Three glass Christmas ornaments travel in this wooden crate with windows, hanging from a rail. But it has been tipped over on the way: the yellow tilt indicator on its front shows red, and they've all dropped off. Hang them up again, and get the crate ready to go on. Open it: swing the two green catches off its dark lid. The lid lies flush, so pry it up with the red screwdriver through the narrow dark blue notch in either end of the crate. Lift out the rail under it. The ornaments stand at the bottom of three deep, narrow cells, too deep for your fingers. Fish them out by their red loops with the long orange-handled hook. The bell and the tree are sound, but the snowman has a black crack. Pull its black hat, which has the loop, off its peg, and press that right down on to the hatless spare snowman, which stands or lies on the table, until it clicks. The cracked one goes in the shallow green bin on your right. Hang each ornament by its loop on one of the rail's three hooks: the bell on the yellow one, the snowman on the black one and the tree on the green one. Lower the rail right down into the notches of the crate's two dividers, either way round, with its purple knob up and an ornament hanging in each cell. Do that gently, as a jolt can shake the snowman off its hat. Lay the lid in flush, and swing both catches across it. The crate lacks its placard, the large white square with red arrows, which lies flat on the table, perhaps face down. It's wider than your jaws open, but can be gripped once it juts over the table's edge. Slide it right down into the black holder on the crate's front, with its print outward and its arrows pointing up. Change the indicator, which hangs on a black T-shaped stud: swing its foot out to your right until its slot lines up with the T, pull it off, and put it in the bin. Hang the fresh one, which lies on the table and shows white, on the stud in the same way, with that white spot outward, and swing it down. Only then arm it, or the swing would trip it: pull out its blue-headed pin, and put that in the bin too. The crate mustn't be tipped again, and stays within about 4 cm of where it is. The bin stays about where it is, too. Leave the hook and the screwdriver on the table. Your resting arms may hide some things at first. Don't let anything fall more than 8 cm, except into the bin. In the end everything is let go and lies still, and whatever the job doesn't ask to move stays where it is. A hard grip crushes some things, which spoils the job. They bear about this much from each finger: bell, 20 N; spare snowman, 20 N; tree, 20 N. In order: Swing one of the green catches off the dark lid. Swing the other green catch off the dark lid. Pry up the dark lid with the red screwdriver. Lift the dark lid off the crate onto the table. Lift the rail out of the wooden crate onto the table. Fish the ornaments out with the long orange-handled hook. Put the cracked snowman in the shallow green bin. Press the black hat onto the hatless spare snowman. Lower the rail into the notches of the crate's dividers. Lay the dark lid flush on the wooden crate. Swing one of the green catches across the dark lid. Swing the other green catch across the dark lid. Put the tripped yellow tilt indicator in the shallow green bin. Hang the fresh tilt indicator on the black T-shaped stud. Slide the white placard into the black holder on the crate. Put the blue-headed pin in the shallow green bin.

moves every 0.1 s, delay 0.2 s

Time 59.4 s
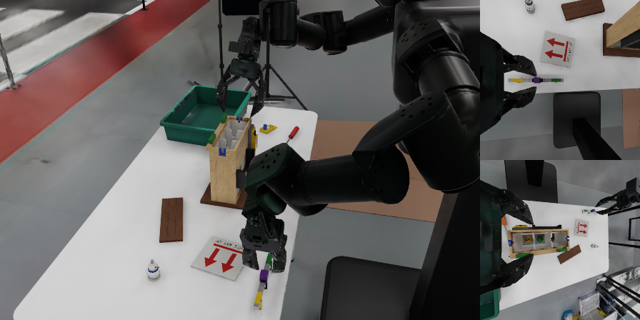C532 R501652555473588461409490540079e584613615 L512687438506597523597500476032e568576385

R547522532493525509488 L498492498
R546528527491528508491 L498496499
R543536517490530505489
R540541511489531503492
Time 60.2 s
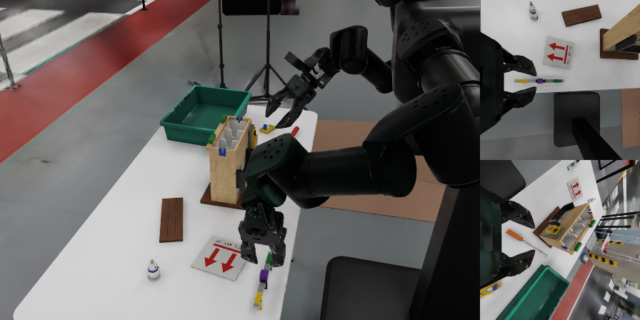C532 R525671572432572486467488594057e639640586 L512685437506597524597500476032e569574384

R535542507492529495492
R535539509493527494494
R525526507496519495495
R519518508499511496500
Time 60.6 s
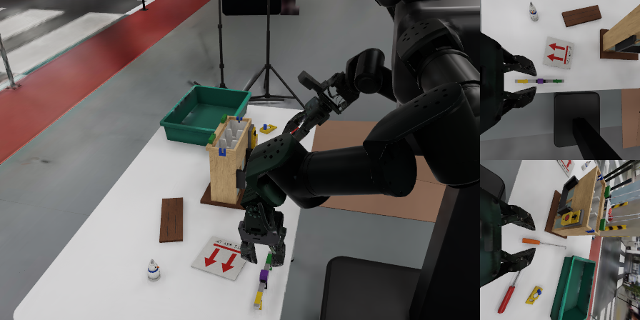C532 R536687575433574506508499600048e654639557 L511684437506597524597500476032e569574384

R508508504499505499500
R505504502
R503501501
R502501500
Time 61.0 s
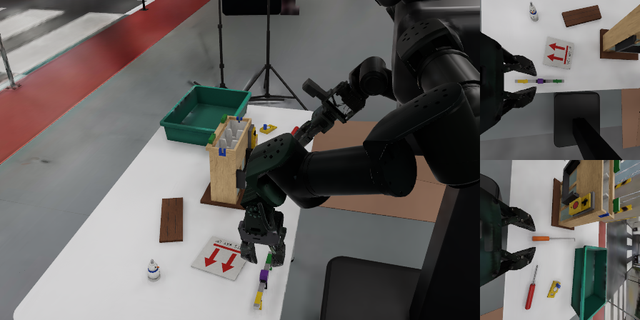C532 R540691577436576512518500598046e658636554 L511684437506597524597500476032e569574384

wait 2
R497506500
R492511500
R485517501500499499500
R483517502e486510519
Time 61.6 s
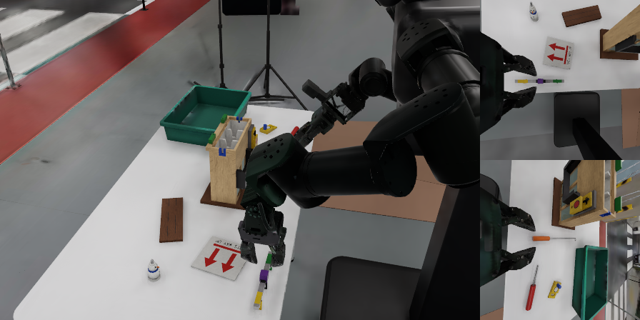C532 R539693576437576512518500598046e657637555 L511684437506597524597500476032e569574384

R484514501500498500500e490508522
R488512506
R490510504
R492508502
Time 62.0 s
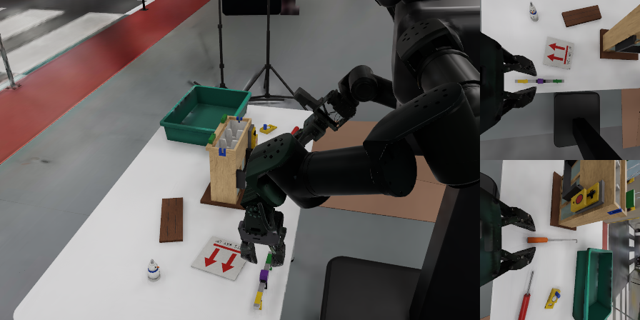C532 R533699577437577510516501599046e652640560 L511684437506597524597500476032e569574384

R494507501e498502518
R496504501e500501522
R497504504
R495505503
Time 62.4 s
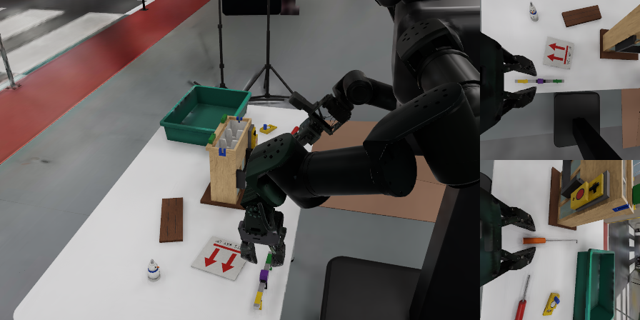C532 R531702577437577510517501599046e650641563 L511684437506597524597500476032e569574384

R495506501
R496505501e498500517
R498502500e500499517
R499501504
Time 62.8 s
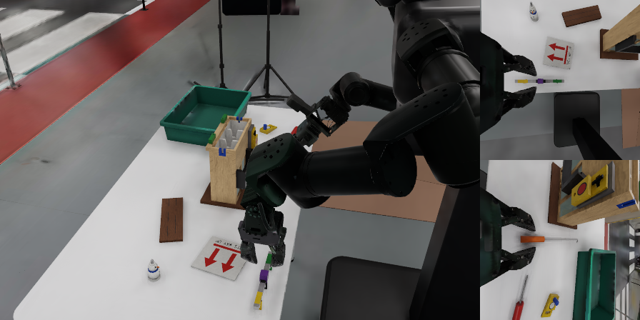C532 R529704577437577510517501599046e649642567 L511684437506597524597500476032e569574384

hold
hold
hold
hold
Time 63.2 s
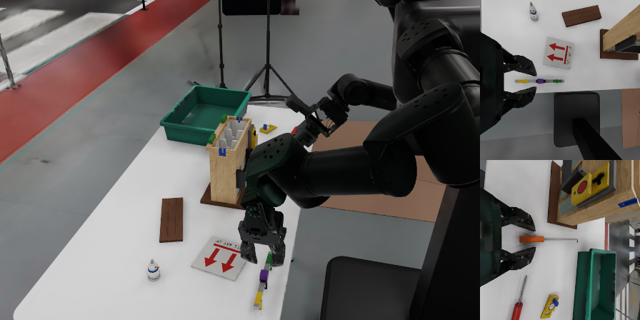C532 R529704578437577510516500599046e649642570 L511684437506597524597500476032e569574384

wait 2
R500500499500500500463
R500500499500500500463
R500500500500500500471
R500500500500500500489
R500500500500500500491
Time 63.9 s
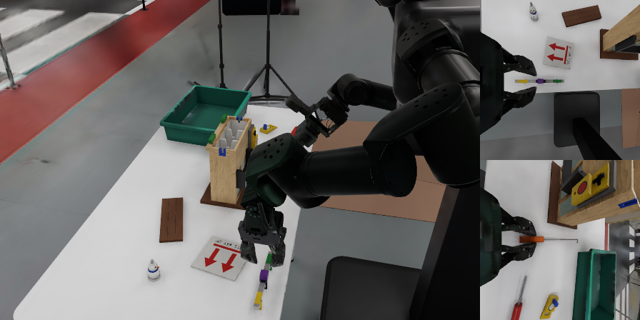C532 R529704577437577510516500599017e649642570 L511684437506597524597500476032e569574384

R500500500500500500491
R500500500500500500491
hold
hold
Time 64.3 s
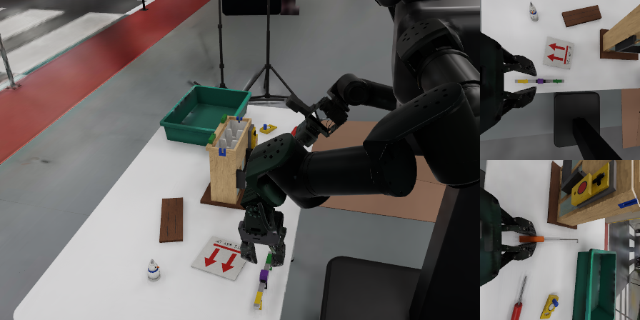C532 R529704577437577510516500599018e649642570 L511684437506597524597500476032e569574384

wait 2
R500492500
R500483500
R499465502501500502490
R498452503501500503490e496501507
R496445503501496514490e527484528
R495444507503491525490
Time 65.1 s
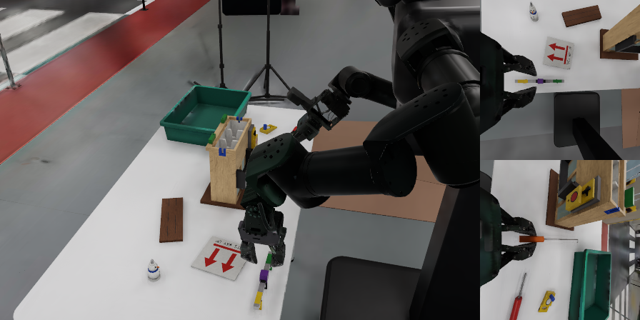C532 R530693576437577509515501599018e652639573 L511684437506597524597500476032e569574384

R506455503507488526490
R508461500509489525490
R506465496512490524490
R504467497514492524490
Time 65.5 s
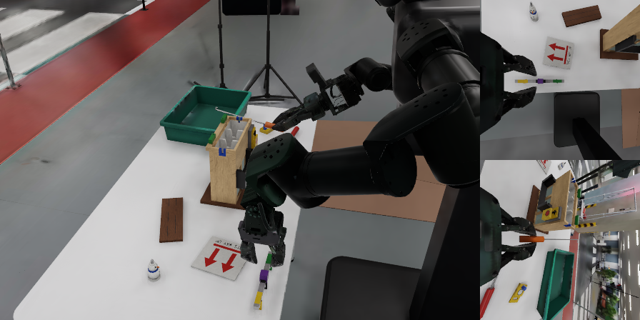C532 R525665579408538503501493600018e667627585 L511684437506597524597500476032e569574384

R500468496516493523490
R497469497519495522490
R494468498521496522490
R491468498522496522490
